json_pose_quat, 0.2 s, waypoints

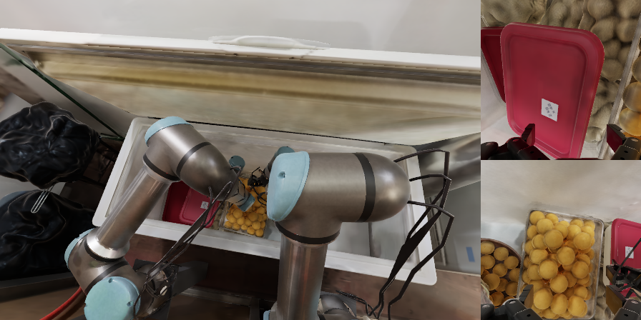R 434 -34 442, -23 27 -93, 3 96 27, 87. L 397 201 300, -41 39 -82, -3 -91 -42, 88. Camera 182 -47 1456, 36 12 -92, 15 -99 -7
{"right": {"position": [0.434, -0.034, 0.442], "rotation": [0.115, 0.001, -0.984, -0.139], "gripper": 0.087}, "left": {"position": [0.397, 0.201, 0.300], "rotation": [0.213, -0.954, -0.033, 0.206], "gripper": 0.088}}

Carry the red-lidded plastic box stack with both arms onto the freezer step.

{"right": {"position": [0.429, -0.011, 0.433], "rotation": [0.125, 0.001, -0.981, -0.147], "gripper": 0.088}, "left": {"position": [0.397, 0.215, 0.304], "rotation": [0.179, -0.961, -0.025, 0.211]}}
